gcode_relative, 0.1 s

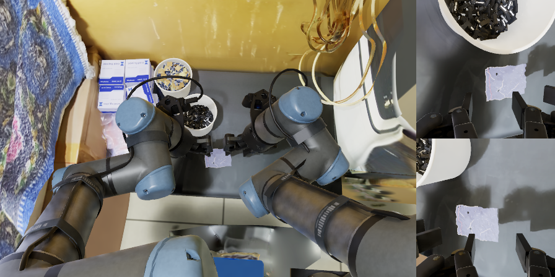R 363 -7 57, -5 37 -93, 11 -92 -38, 47. L 351 93 57, 4 -37 -93, 11 -92 37, 46. Camera 74 31 1014, 32 4 -95, 6 -100 -2

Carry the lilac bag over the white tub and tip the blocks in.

T1 G91 G1 X0.1 Y-2.1 Z3.5 A-0.1 B0.3 C0.0 S86.4
T2 G91 G1 X-0.7 Y1.8 Z4.0 A0.0 B0.0 C0.0 S85.7
